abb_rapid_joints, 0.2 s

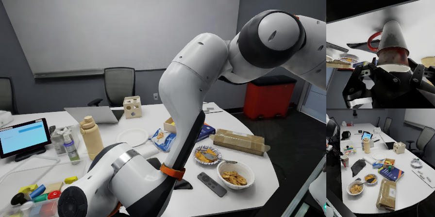R joints 33 59 37 -87 -76 97 143, 445 470 121, 50 -50 -71, 69 73 -2, 88. Camera 18 590 630, 77 -48 -42, -56 -83 -7
MoveAbsJ [33.2,58.5,36.7,-86.9,-75.6,96.7,142.9], vmax, fine, tool0;
g_MoveTo 88.0;

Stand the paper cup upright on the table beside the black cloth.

MoveAbsJ [32.6,58.4,36.7,-87.7,-76.3,98.5,144.3], vmax, fine, tool0;
